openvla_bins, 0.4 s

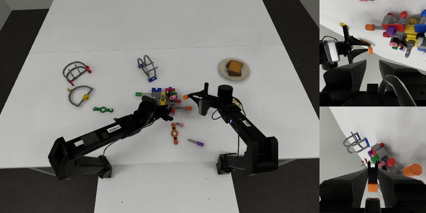R 171 -57 956, -74 -28 61, 2 90 43, 17. L 41 5 872, 69 -32 66, -73 -31 61, 26. Camera 908, -2 -49 -87

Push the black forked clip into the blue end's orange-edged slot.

113 132 121 142 119 112 0 139 120 136 129 129 127 74
